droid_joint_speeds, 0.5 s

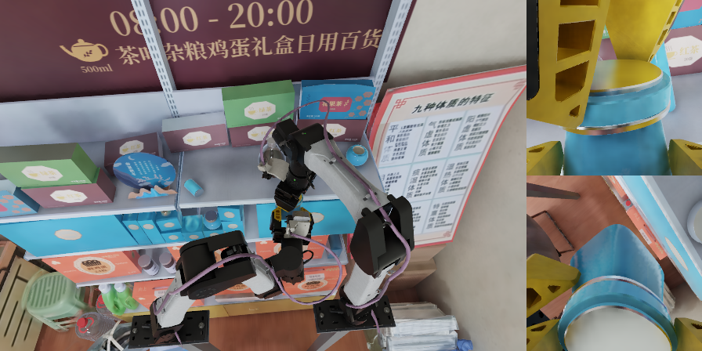R joints 24 96 91 -81 -5 -30, 279 -107 134, 3 11 -99, 82 -58 -4, 60. L joints -75 121 46 82 -69 14, 255 -104 94, 99 -9 4, -9 -99 -13, 58. Camera -153 -19 867, 57 -2 -82, -7 -100 -3

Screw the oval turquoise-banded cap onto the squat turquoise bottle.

[-0.01, 0.01, 0.01, 0.00, 0.00, 1.52, 0.36, -0.01, 0.01, 0.01, 0.01, 0.00, 0.00, 0.82]
